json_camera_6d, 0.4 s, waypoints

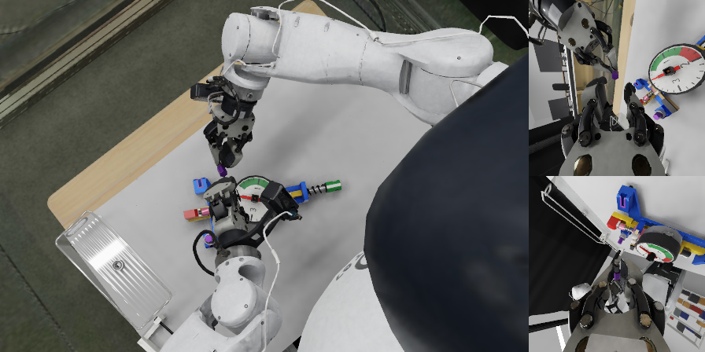R -85 -29 939, -30 80 52, 87 1 49, 10. L -71 26 896, -17 -72 67, 47 54 70, 29. Camera 1082, 0 -18 -98
{"right": {"position": [-0.085, -0.029, 0.939], "rotation": [-0.383, -0.601, 0.702, 0.873, 0.014, 0.488], "gripper": 0.010}, "left": {"position": [-0.071, 0.026, 0.896], "rotation": [0.864, -0.438, -0.249, 0.473, 0.536, 0.700], "gripper": 0.029}}

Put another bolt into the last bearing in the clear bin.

{"right": {"position": [-0.086, -0.029, 0.937], "rotation": [-0.379, -0.596, 0.708, 0.873, 0.023, 0.486], "gripper": 0.000}, "left": {"position": [-0.080, -0.003, 0.920], "rotation": [0.867, -0.431, -0.251, 0.470, 0.540, 0.698], "gripper": 0.028}}
